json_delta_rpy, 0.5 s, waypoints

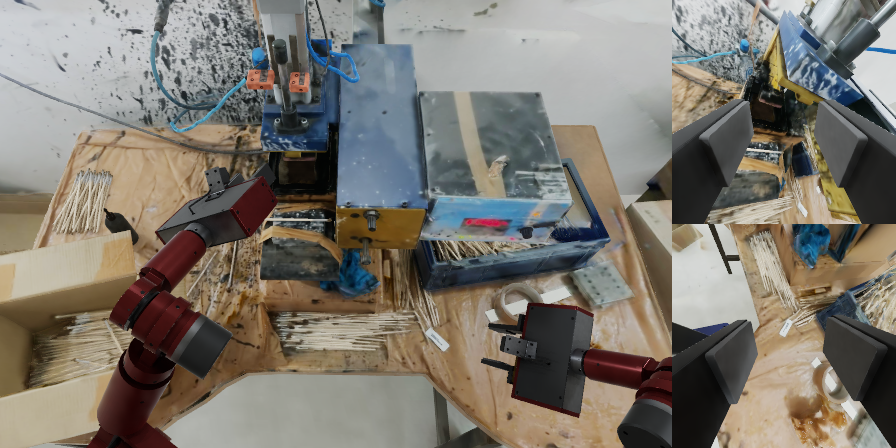R 453 -205 213, 36 52 -78, 93 -26 26, 49. L 645 199 416, 88 -30 -37, -7 -85 53, 45. Camera 232 49 983, 51 3 -86, 3 -100 -1

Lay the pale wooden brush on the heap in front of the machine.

{"right": {"position": {"x": -0.1, "y": -0.2, "z": -0.1}}, "left": {"position": {"x": 9.9, "y": 27.4, "z": -100.3}, "rotation": {"roll": -29.5, "pitch": 32.3, "yaw": 15.0}, "grip": 0.40}}
